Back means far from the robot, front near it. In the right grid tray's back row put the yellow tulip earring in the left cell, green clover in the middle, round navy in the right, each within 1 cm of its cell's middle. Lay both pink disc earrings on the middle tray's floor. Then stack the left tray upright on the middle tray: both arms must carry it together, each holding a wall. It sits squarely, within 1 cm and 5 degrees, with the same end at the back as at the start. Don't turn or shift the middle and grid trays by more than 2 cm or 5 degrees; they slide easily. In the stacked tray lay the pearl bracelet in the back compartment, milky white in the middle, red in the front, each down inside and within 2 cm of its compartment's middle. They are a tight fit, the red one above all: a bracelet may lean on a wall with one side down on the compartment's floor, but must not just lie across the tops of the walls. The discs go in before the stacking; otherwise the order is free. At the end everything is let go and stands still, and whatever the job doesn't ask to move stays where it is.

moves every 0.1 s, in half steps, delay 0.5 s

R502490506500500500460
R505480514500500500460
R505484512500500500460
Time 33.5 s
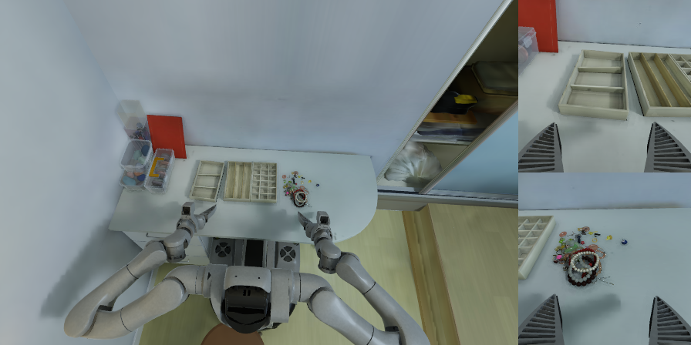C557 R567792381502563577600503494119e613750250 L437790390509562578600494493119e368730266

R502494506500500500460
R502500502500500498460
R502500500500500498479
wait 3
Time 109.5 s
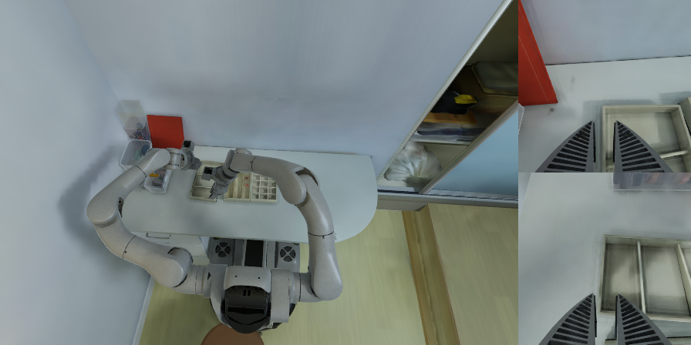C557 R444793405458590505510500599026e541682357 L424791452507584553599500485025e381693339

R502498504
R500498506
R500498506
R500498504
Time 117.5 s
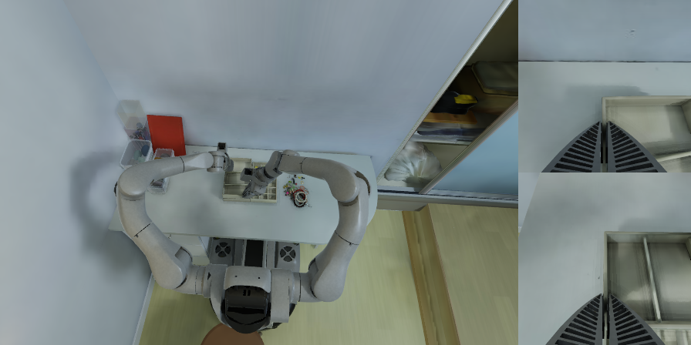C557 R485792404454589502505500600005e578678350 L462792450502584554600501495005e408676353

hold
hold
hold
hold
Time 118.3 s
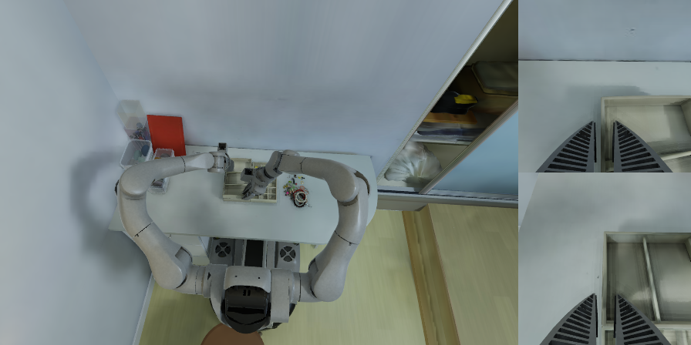C557 R485793405454589502504500600023e578679350 L462793450502584553600501495023e409675353

R496464504 L498466500
R496468502 L498470500
R498480502 L498482500
R498490502 L498492500
R498494502 L498496500
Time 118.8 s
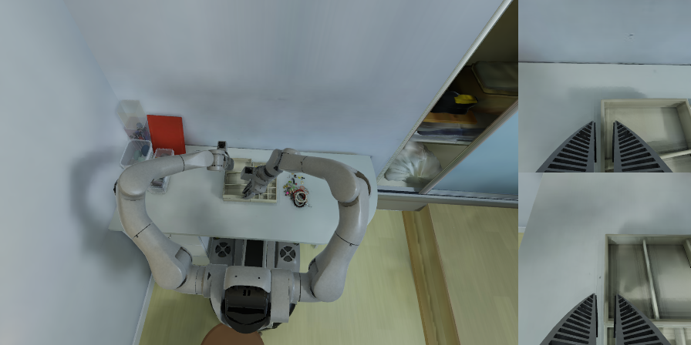C557 R485789404454589501504501600023e578677349 L462789450502585553600500496023e409674352

R498494502 L498496500
R498494502 L498498498
R498496500
hold
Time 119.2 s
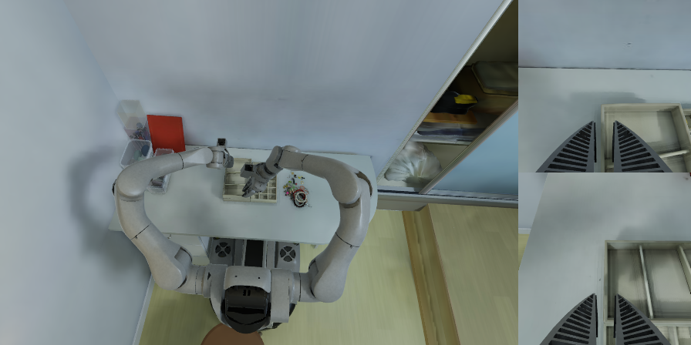C557 R485785404454589501504501600023e578675348 L462785450502585553600500496023e409672351

hold
hold
hold
L480494497e487498491
L431478488500496504500e462490466
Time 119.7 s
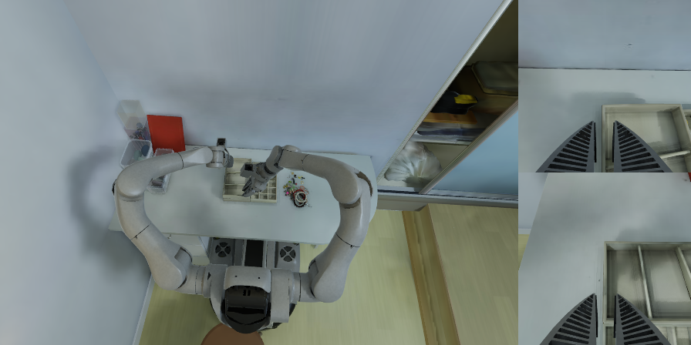C557 R485785405454589502504500600023e578675347 L462785450502585553600501496023e409672350

L378464474500492506500e434488436
L355456453500492504500e410492409
L363458432500496500500e399506394
L401470422500500496500e401526394
L443482421497504492500e416540407
L478492435499506490500e437542428
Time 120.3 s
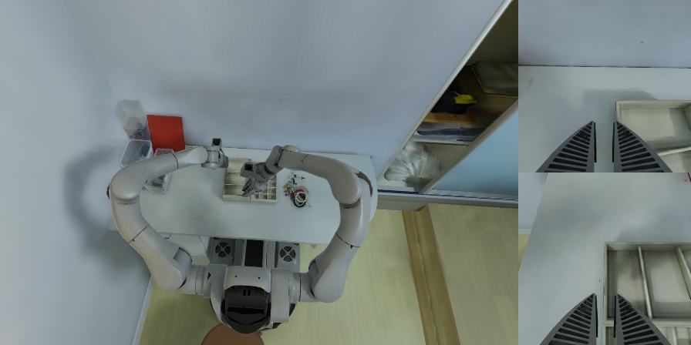C557 R485785405454589502504500600023e578675347 L452783448499585552600503497023e404671346

L496494464502506494500e461532456
L503490490e485514483
hold
hold
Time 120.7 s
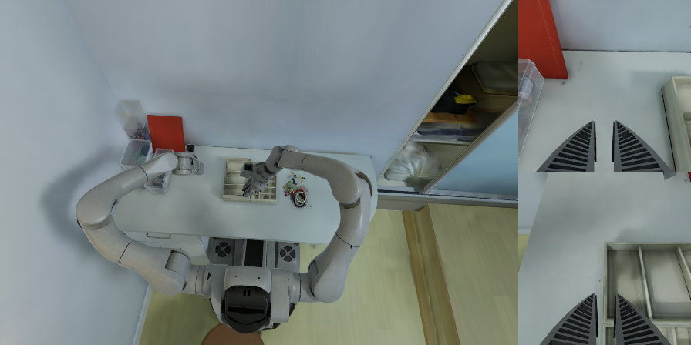C557 R485785405454589502504500600023e578675347 L427779433497587550600504499023e386673328

hold
hold
hold
hold
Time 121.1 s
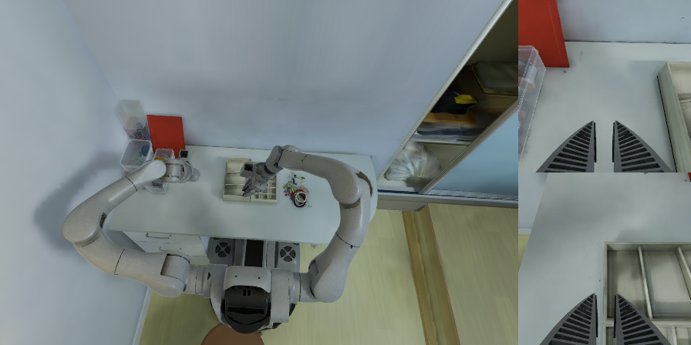C557 R485785405454589502504500600023e578675347 L426778426502587550600500496023e379678319

hold
R512502505502498498500e502500498
R549510519505494492500e508500496
R600520534507490482500e515500491
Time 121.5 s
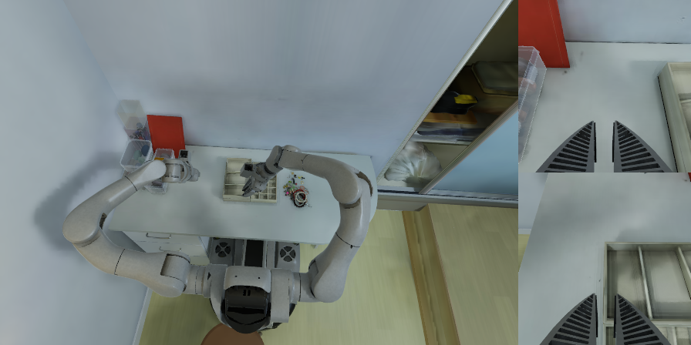C557 R485785405454589502504500600023e578675347 L426778426501587550600501496023e379678319

R643522543506486474500e521500489
R679524543506484468500e525498484
R701522535504484464500e527496480
R706514523502486462500e527496480
R691504510498490464500e525498480
R658498502496492470500e519498485
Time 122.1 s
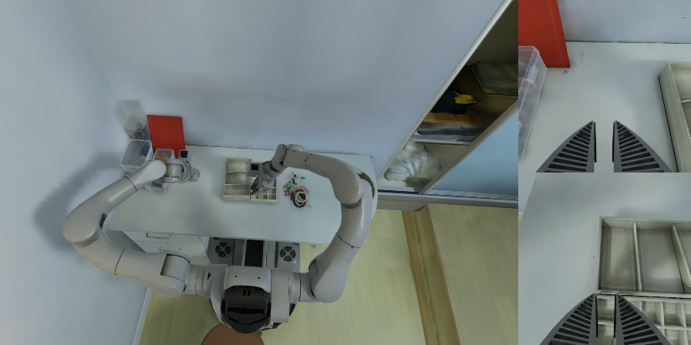C557 R499788409463593503499497600023e580675346 L426778426501587550600501496023e379678319

R600498500497494482500e511498489
R540498499499498492500e506498496
R510498499
R506500500
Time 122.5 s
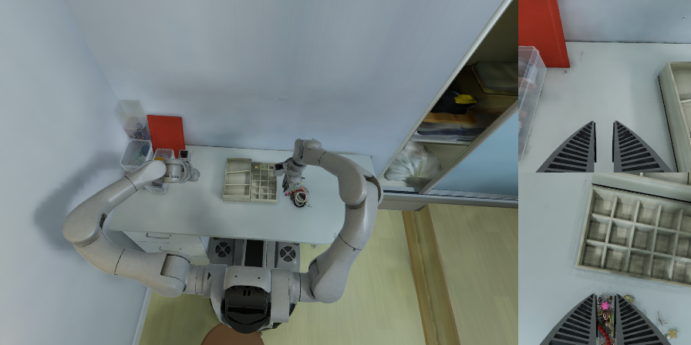C557 R540792415488599502488497599023e585675343 L426778426501587550600501496023e379678319

R506500500
R504500500
hold
hold
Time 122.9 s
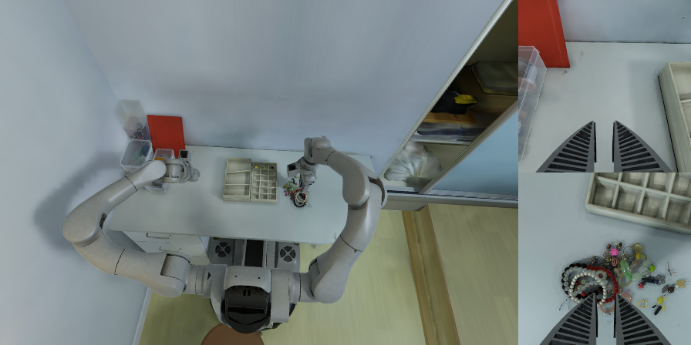C557 R557792415499600500485500599023e587675342 L426778426501587550600501496023e379678319

hold
R502512498500496500495
R502524498500492500495
R500530498498492500500
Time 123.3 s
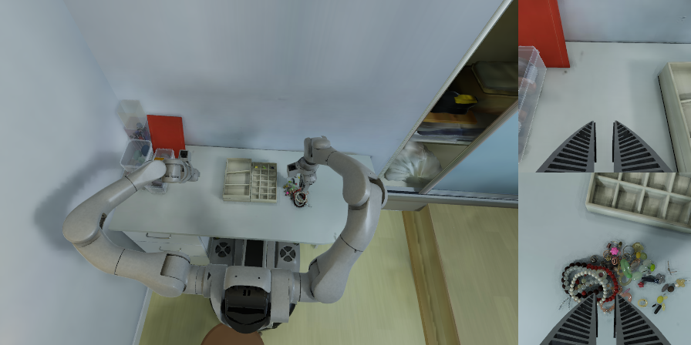C557 R557792415500600500485500599023e587675341 L426778426501587550600501496023e379678319

R500532498
R500532500e517526509
R500526500e518526507
R500518496
R500510496
R498504500
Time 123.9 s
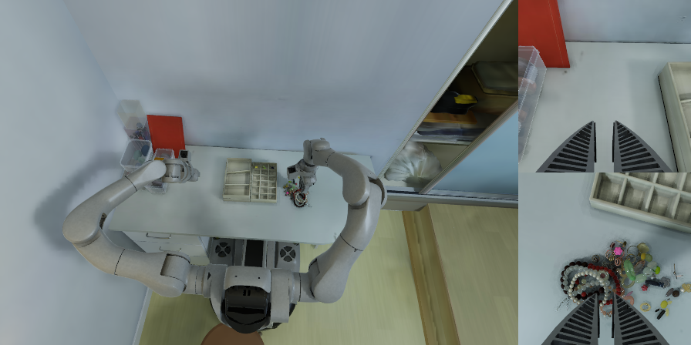C557 R557796414500600500480500598018e588676342 L426778426501587550600501496023e379678319

R498504502
R498502502502500502495
R498502502502500502495
R500500502500500500493
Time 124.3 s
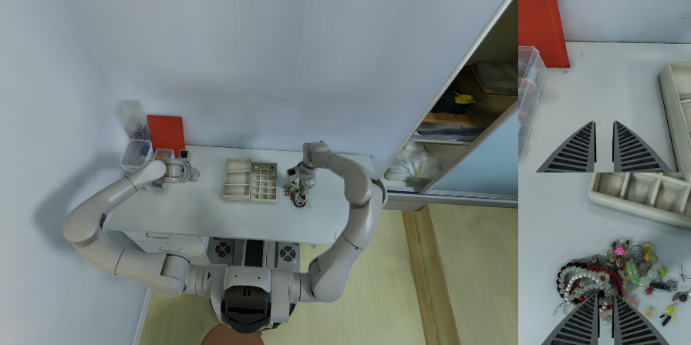C557 R558799414500600499480501598018e589680344 L426778426501587550600501496023e379678319

R500500502500500500495
R500500500500500500495
R498500498500500500495
hold
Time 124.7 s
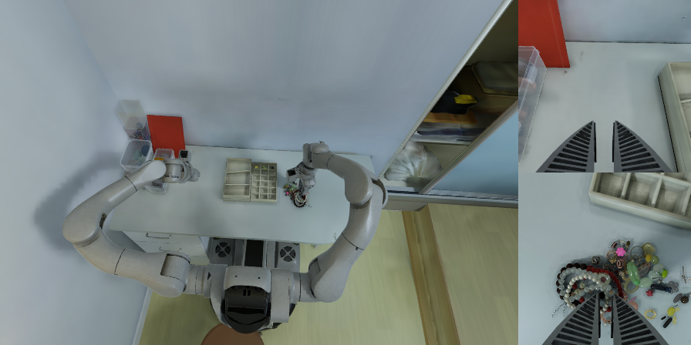C557 R557800414500600500480500598014e590680344 L426778426501587550600501496023e379678319

hold
R500500502500500500506
R500488502
R500476500
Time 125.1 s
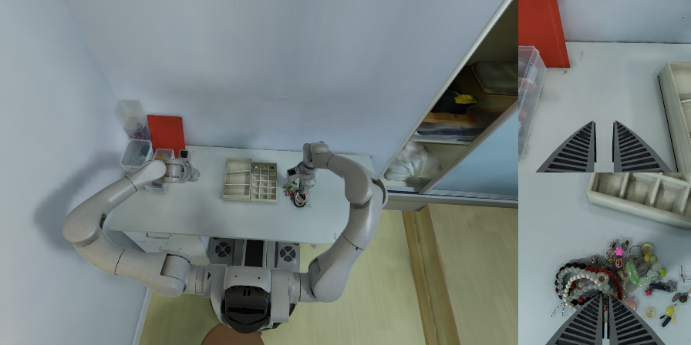C557 R557800414500600500480500598005e590680344 L426778426501587550600501496023e379678319

R498468500
R498466500
R498468500e507496492
R496468500e505496492
R502470500
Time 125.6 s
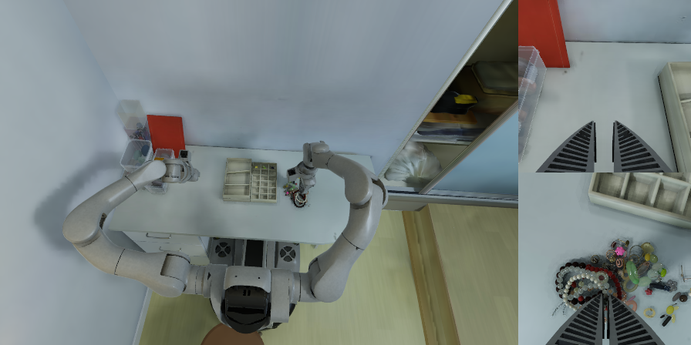C557 R558799414500600500480500598005e590680343 L426778426501587550600501496023e379678319

R502474502
R500484502
R498494500
hold
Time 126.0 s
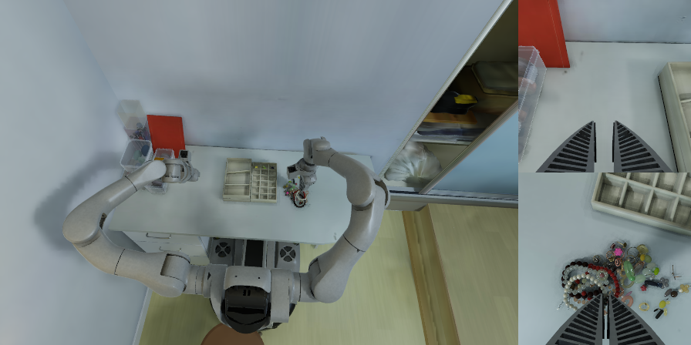C557 R557793414500600500480500598005e590678342 L426778426501587550600501496023e379678319

hold
hold
hold
R495496512502500498500e492500506
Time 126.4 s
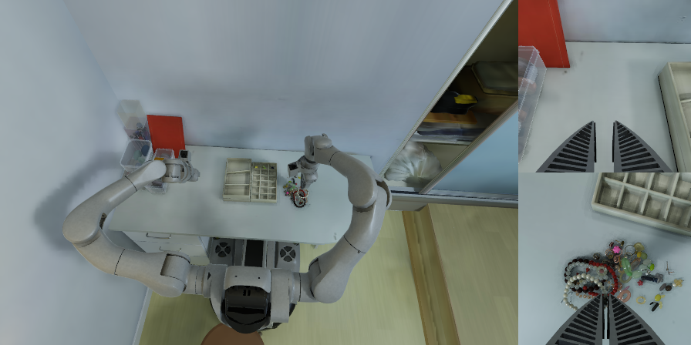C557 R558789415500600500480500598005e590677341 L426778426501587550600501496023e379678319

R485486553509498491500e471504524
R464478600519498483500e441510550
R428472635527496478500e410522568
R381472648531492482500e387538577
R334478639533492488500e369554576
R295488613530494496500e358570567
R274502574524496504500e357582551
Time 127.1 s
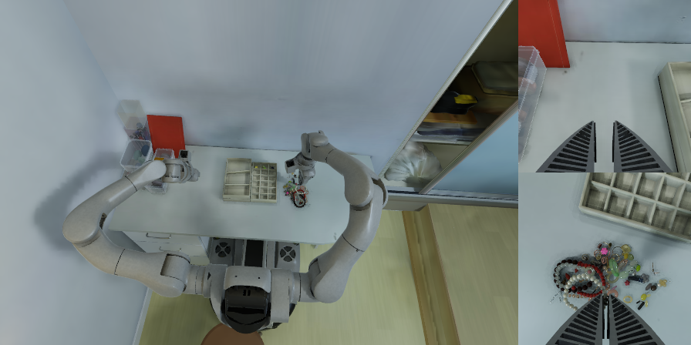C557 R554786422504600505479496598005e585678344 L426778426501587550600501496023e379678319

R282516534519498511500e370582532
R310526504511500515500e389576515
R357526491505502514500e414560503
R413520489503502508500e444540500
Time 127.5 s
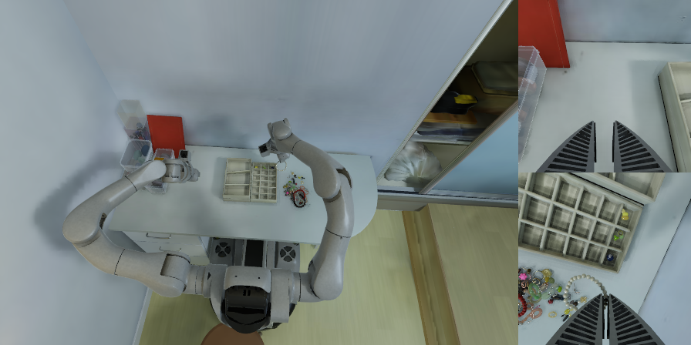C557 R526777451512595528474475593005e564685357 L426778426501587550600501496023e379678319

R466512494e476520500
R496508500
R502504504
R502502504
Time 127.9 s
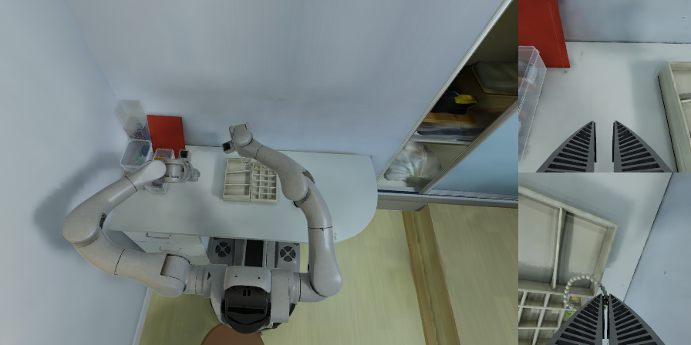C557 R484778458503592540475462589005e540698364 L426778426501587550600501496023e379678319

hold
hold
hold
hold
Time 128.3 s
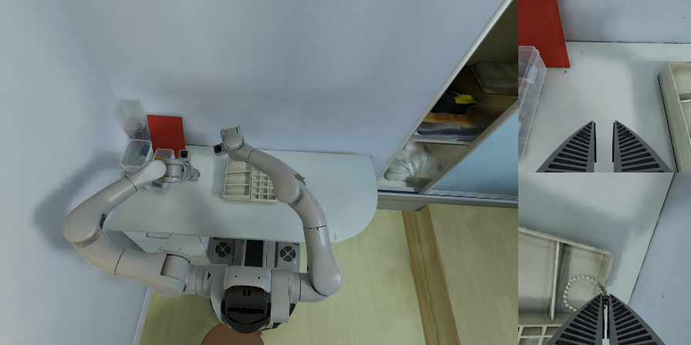C557 R477780456501592540477461589005e534703364 L426778426501587550600501496023e379678319

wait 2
R502510500
R502520500
R502526498
R502526498
R502526498
R502524498
R502522498
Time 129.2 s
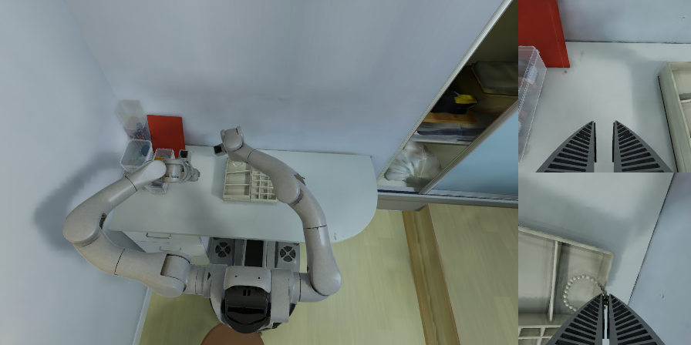C557 R477781457501591541477461589005e534703364 L426778426501587550600501496023e379678319

R502520498
R502520498
R502514498
R502510496
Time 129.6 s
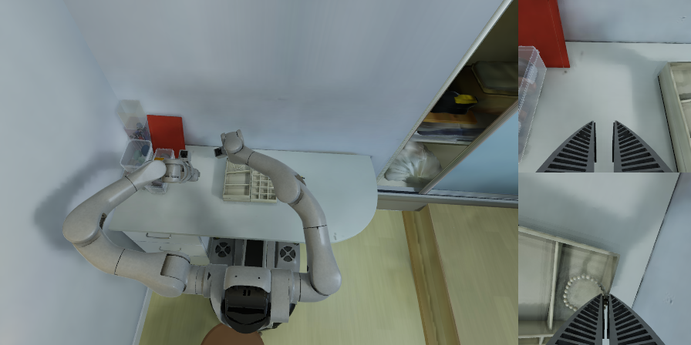C557 R477785457501591541476460589005e535705364 L426778426501587550600501496023e379678319

R502508498
R502506498498502500514e504512504
R502504498500502500512e504512504
R502504496498500500507
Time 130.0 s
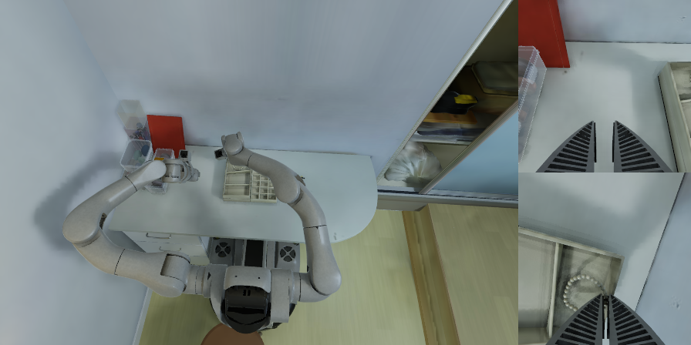C557 R477788457501591541476460589005e535707365 L426778426501587550600501496023e379678319

R504502498
hold
hold
R500490498
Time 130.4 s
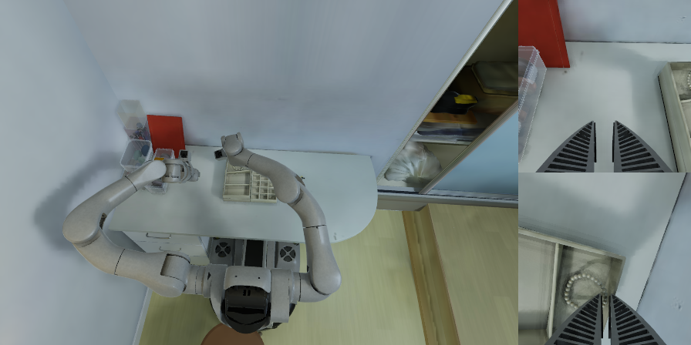C557 R477789457501591541477460589012e535708365 L426778426501587550600501496023e379678319

R500478498
R498476502503514508500
R498480500503528514500
R502482502501536516500
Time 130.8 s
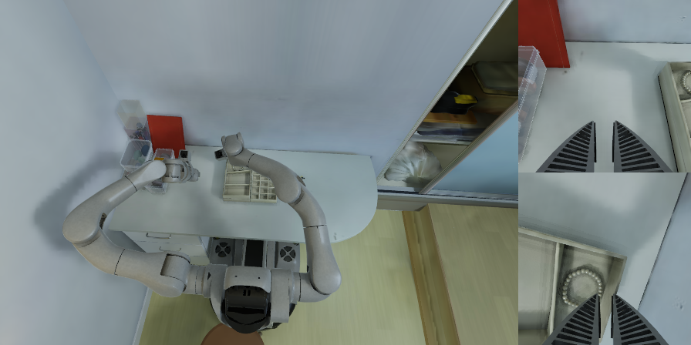C557 R477789457501591541477461589015e535709365 L426778426501587550600501496023e379678319

R500486502499536514500
R498494500501520508500
R494502494500506504500
hold
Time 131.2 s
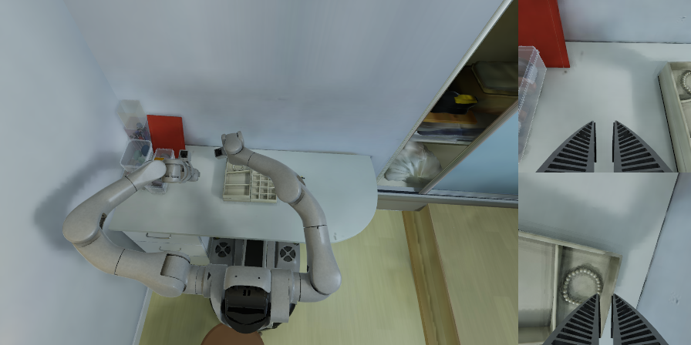C557 R477786456501591541484460590015e534708365 L426778426501587550600501496023e379678319

hold
hold
hold
hold
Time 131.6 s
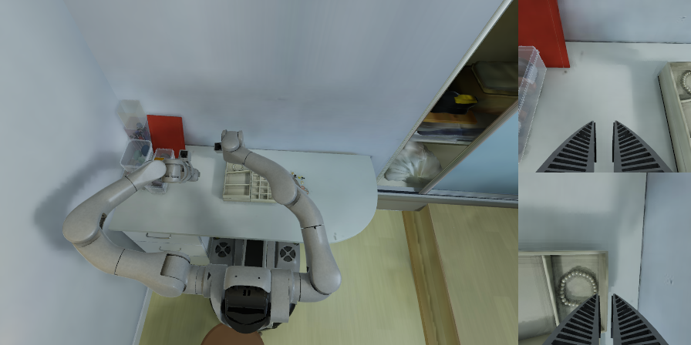C557 R477784457501591541504459591015e530709364 L426778426501587550600501496023e379678319

hold
R504498502e500498500
R516498503500502500500e508492501
R534496504500506500500e520482503
R557492506500510500500e532472504
R574488505498512500500e544462503
R592488502498516500500e554454501
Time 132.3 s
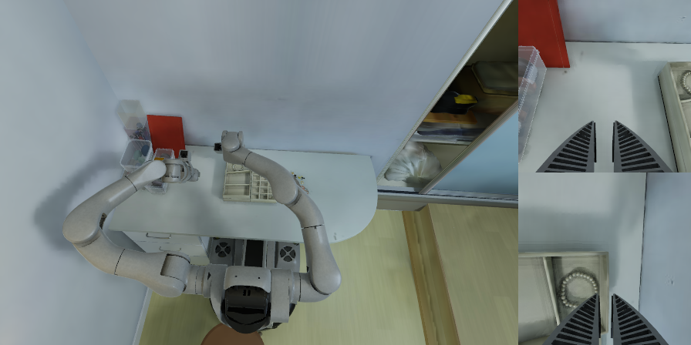C557 R477784457501591541504459591015e531709364 L426778426501587550600501496023e379678319

R606488493496520500500e564448496
R619490482494524500500e572446491
R626490472494526502500e579442485
R633494455492528503500e585440477
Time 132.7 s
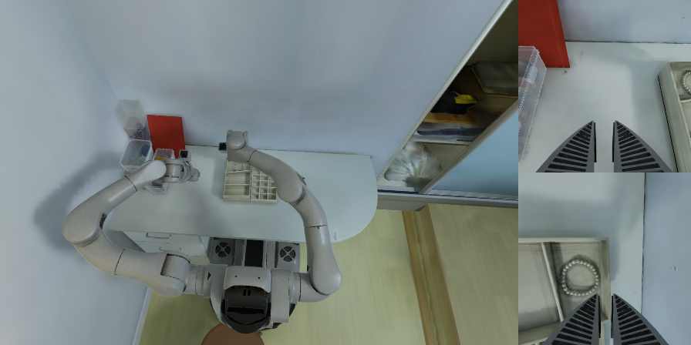C557 R484784456502592539509461592015e536705365 L426778426501587550600501496023e379678319

R634498439488532505500e586442470
R627502424486534507500e584446465
R619504412486534507500e584450459
R602506401486532507500e579456455
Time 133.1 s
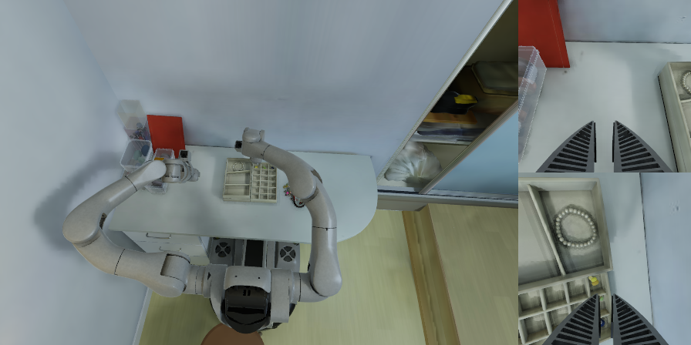C557 R505785452506594534523466591015e549696364 L426778426501587550600501496023e379678319

R588508394485530509500e575462451
R569506393485528511500e569470452
R550506399485526511500e559478454
R536506408485522509500e550484461
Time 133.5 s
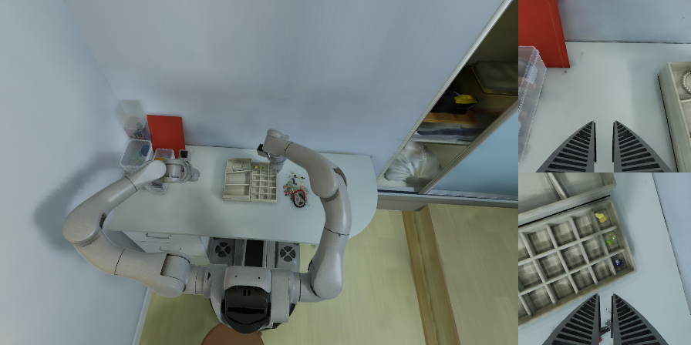C557 R531788437509597522544476586015e566686358 L426778426501587550600501496023e379678319

R525504424488518507500e538488466
R516502443492514506500e530490472
R510498467496508504500e519494483
R505496488e507498492
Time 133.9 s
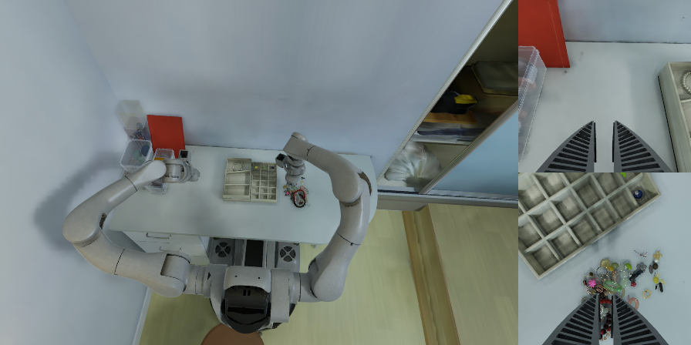C557 R546791415505600508563490577015e580679349 L426778426501587550600501496023e379678319

R504498498
hold
hold
hold
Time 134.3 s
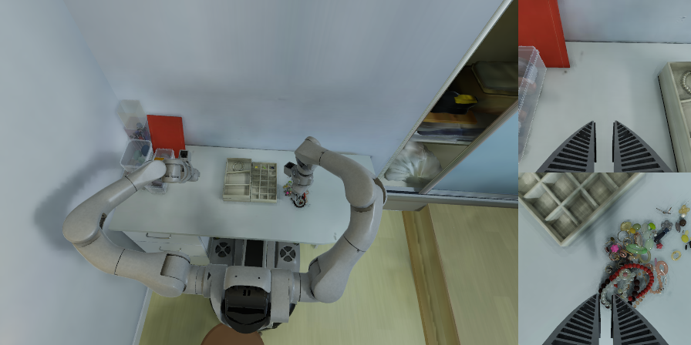C557 R550792400501600500572500570015e587677343 L426778426501587550600501496023e379678319

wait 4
R500512500
R500524498
R498532496
R498530496e486492503
R498530498e484490503
R492524504
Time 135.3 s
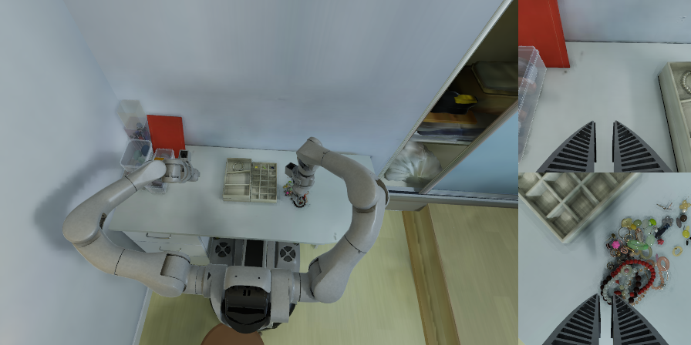C557 R551792399500600500572500569015e588677342 L426778426501587550600501496023e379678319

R494520502
R498514498
R498510498
R498506500
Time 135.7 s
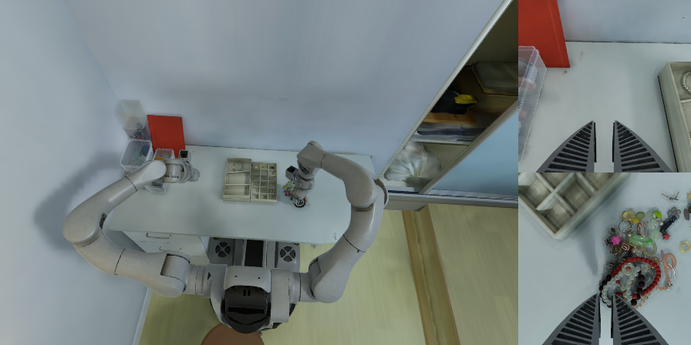C557 R552798399501600499573500568015e588677343 L426778426501587550600501496023e379678319

R498504500e492496503
R496504500500500500495e492494503
R494500500500498500495
R496500500500498500494
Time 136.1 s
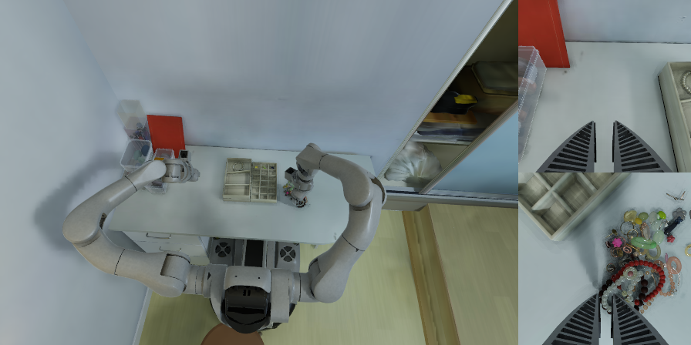C557 R551801399500600500573500569015e587677343 L426778426501587550600501496023e379678319

R498500500500498500495
R498500500500500500495
R498500500500500500495
R498500500500500500495
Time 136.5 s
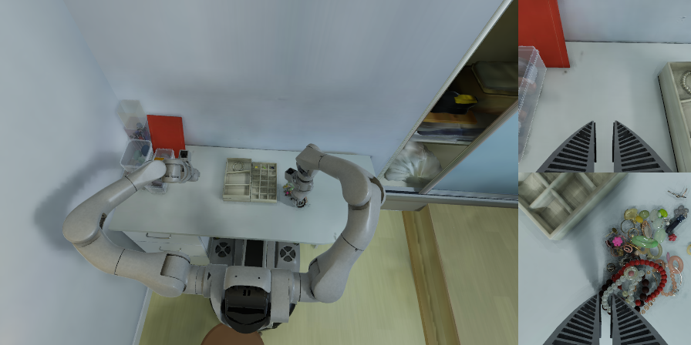C557 R552801399501600500573500569012e586677344 L426778426501587550600501496023e379678319

R498488500500500500506
R498476500
R500468502
R504468502
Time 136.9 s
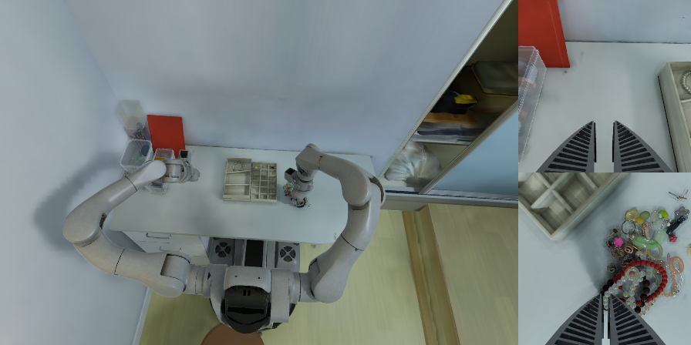C557 R551801399501600500572500569006e586676344 L426778426501587550600501496023e379678319

R504476502500484500500
R504482502500470500500
R500486496498466500500e503488488
R496486498500464502500e501486486
R500486500500462500500
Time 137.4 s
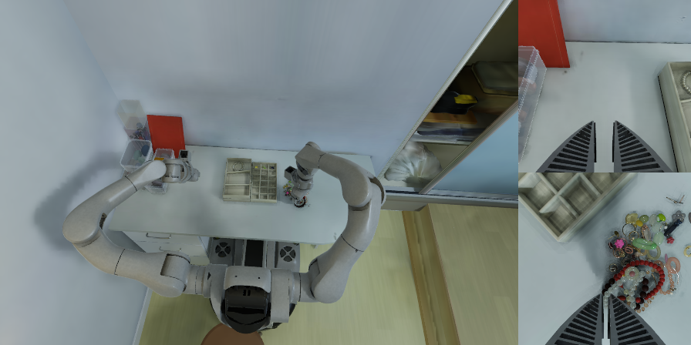C557 R551797399500600499572500569006e586675343 L426778426501587550600501496023e379678319

R500488498500464500500
R500488498500466502500
R500488500500464502500
R500486500500464502500
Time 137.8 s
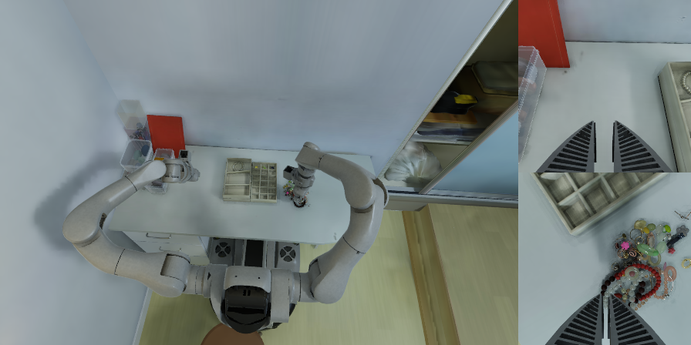C557 R551794399501600499557500582006e587674341 L426778426501587550600501496023e379678319

R498488498500464500500
R500488500500464500500
R500488500498464500500
R500492498500480502500
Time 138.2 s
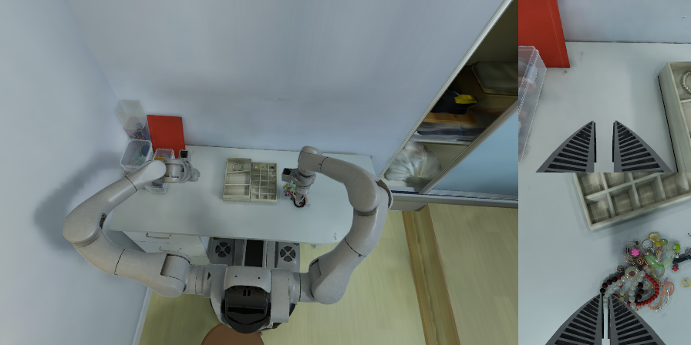C557 R551791399501600499533500594006e588672338 L426778426501587550600501496023e379678319

R500496500
R504498502
R504500504
R504500504
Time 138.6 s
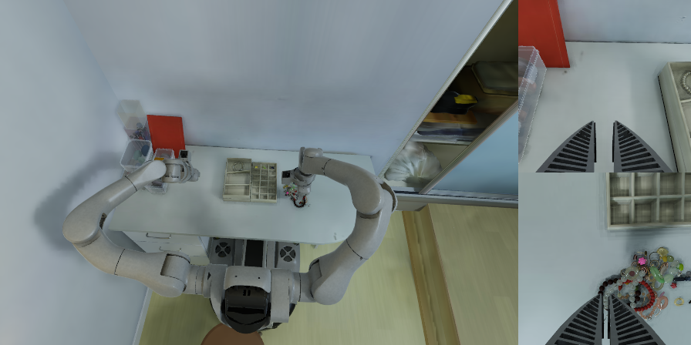C557 R551789399501600499507501600006e590671335 L426778426501587550600501496023e379678319

R504500504
hold
hold
hold
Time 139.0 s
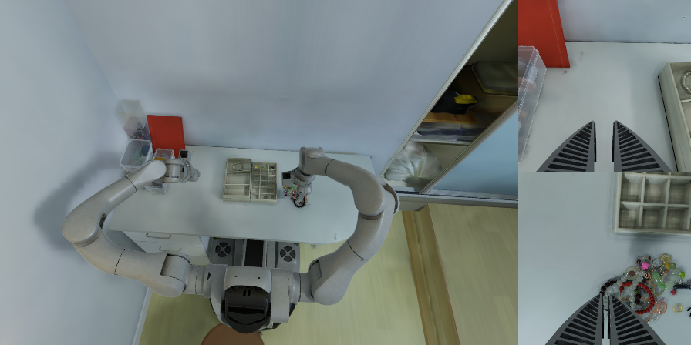C557 R550788399500600499501501600006e591671334 L426778426501587550600501496023e379678319

hold
R497498510500498498500e492500506
R482492535504490498500e475498520
R458486563506480498500e454498535
R431480585508472496500e433502552
R402482596510462493500e414510564
R376488592508454494500e400520568
R351496578506450494500e390532567
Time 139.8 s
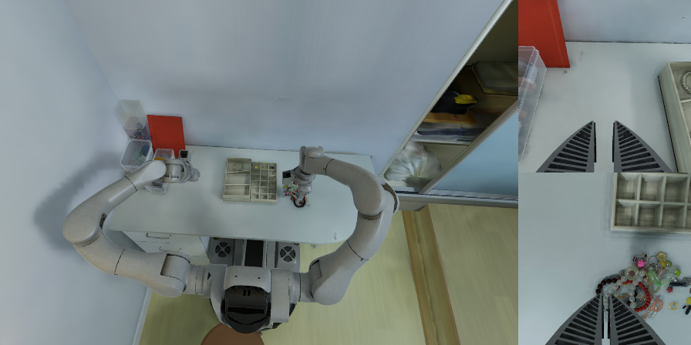C557 R550788401501600500500500600006e589671336 L426778426501587550600501496023e379678319

R331504559506446494500e386542561
R326514533504446494500e389548551
R332520511500450496500e396552541
R351524493498458498500e410550530
